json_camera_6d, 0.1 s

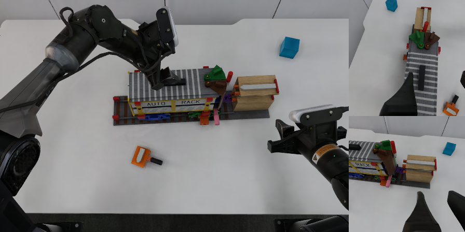R 267 16 654, -16 -45 88, 98 -19 8, 40. L -9 -120 670, 61 18 77, 21 90 -38, 74. Camera 845, -1 -38 -92
{"right": {"position": [0.267, 0.016, 0.654], "rotation": [-0.128, -0.876, -0.465, 0.979, -0.186, 0.081], "gripper": 0.040}, "left": {"position": [-0.009, -0.120, 0.670], "rotation": [0.764, -0.392, -0.512, 0.210, 0.902, -0.377], "gripper": 0.074}}

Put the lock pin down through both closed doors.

{"right": {"position": [0.267, 0.016, 0.654], "rotation": [-0.128, -0.876, -0.465, 0.979, -0.186, 0.081], "gripper": 0.040}, "left": {"position": [-0.074, -0.110, 0.663], "rotation": [0.703, -0.594, -0.391, 0.502, 0.804, -0.320], "gripper": 0.074}}
